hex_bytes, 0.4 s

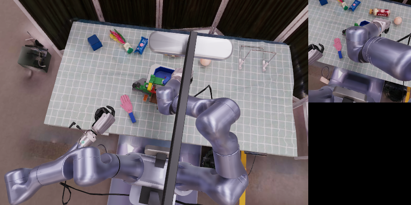R 104 918 348, -35 92 -17, 26 27 93, 4, tips -24 97 102, -45 103 130, -41 79 80, -55 82 68, -71 77 58. L -250 1013 269, -25 61 75, 93 -6 36, 38, tips 11 98 125, 30 126 150, 33 77 94, 46 80 80, 63 78 73. Camera 1177, 0 96 28, 100 0 0

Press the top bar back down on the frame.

800800800800800800F3980080080080080080080080080080080080080080080081E7F67FE80080080092B800800800800800800800800800800800800800800800
